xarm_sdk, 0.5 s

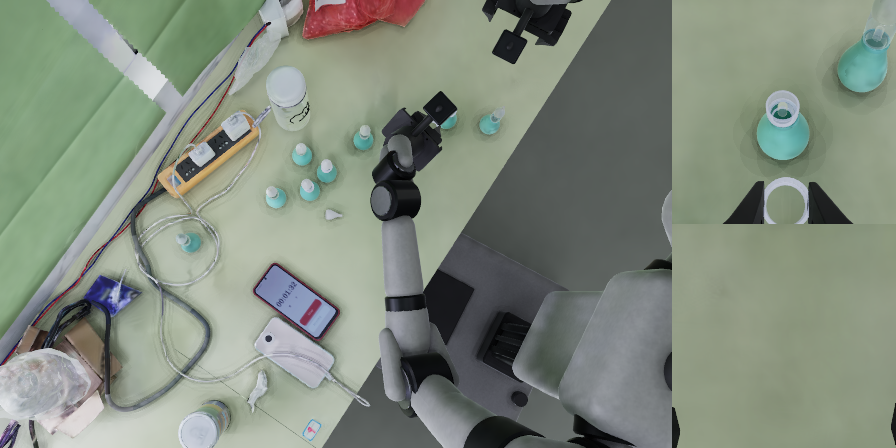R 293 -464 187, 0 0 -100, 100 -2 0, 89. L 345 -261 106, -27 -70 -66, -93 36 -1, 18. Camera 362 101 1157, 6 -11 -99, -89 -46 0
right.set_servo_cartesian([293.2, -464.0, 186.9, -179.7, 0.1, 89.0])
right.set_gripper_position(842)
left.set_servo_cartesian([345.3, -260.9, 106.1, -179.5, -48.7, -111.5])
left.set_gripper_position(170)

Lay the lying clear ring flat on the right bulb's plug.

right.set_servo_cartesian([292.9, -464.0, 187.0, -179.7, 0.1, 89.0])
left.set_servo_cartesian([338.8, -281.6, 101.5, -179.4, -49.7, -111.7])
left.set_gripper_position(51)
